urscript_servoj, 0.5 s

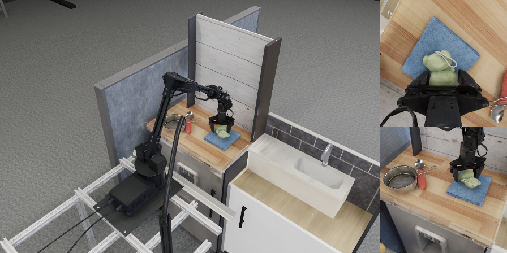R joints -5 27 10 5 53 -46, 356 -27 29, 1 0 -100, -60 80 0, 55. Camera -513 -596 902, 59 49 -64, 64 -77 0
servoj([-0.0794, 0.4764, 0.1797, 0.0899, 0.9181, -0.7981])
rq_move(7)

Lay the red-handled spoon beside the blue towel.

servoj([-0.0778, 0.4015, 0.1456, 0.0807, 1.0338, -0.7917])
rq_move(0)
